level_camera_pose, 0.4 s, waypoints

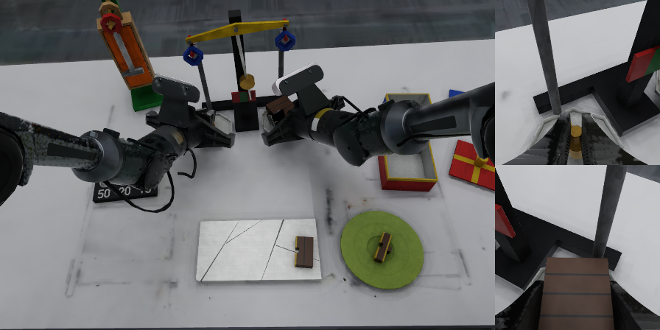R 36 530 438, -42 59 69, 86 1 51, 46. L -111 510 425, 32 52 79, 93 -1 -37, 8. Camera 569, -6 85 52, 100 7 0
R509633359458559569586501551046 L472628356532552579593499463008

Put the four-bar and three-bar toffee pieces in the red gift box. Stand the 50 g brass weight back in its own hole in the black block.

R516625355463559572590502544035 L470621353531548582594499465000
